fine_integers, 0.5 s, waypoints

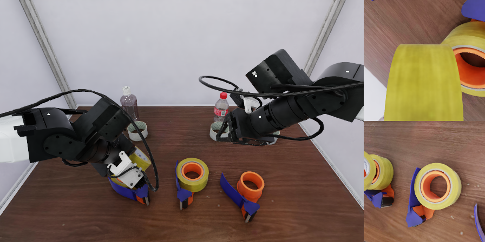R 256 -110 242, 35 49 -80, 25 -87 -42, 54. L 266 162 165, 57 -16 -81, -54 67 -51, 42. Camera -80 6 575, 77 0 -63, 0 -100 0
25550,-11034,24222,-25880,-2205,-5576,5375,26633,16218,16544,-9805,24054,-5265,4203

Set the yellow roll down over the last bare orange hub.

26430,-11097,23563,-26227,-1802,-5735,5370,25332,1049,18251,-4850,23002,-12754,2960
